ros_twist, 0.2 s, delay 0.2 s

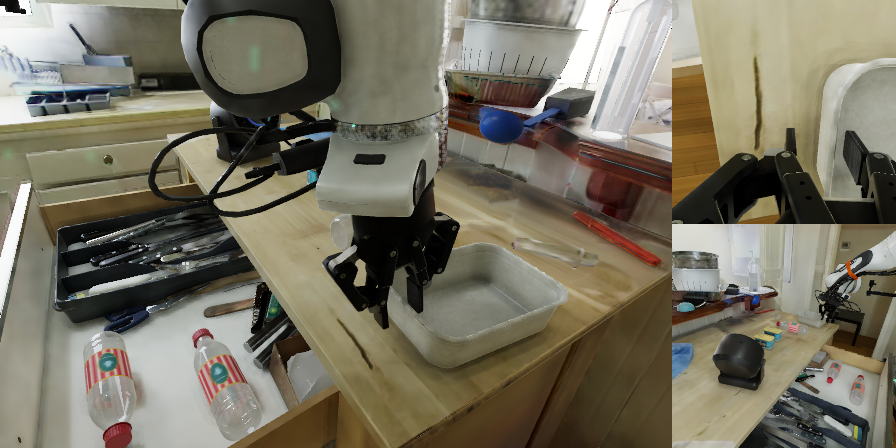R 470 -471 47, 17 -7 -98, 92 -35 18, 39. Camera 192 -631 312, 65 59 -47, 69 -72 4

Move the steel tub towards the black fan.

twist: {linear: {x: 0.000, y: -0.002, z: -0.001}, angular: {x: 0.00, y: 0.00, z: 0.00}}
gripper: {position: 0.040}
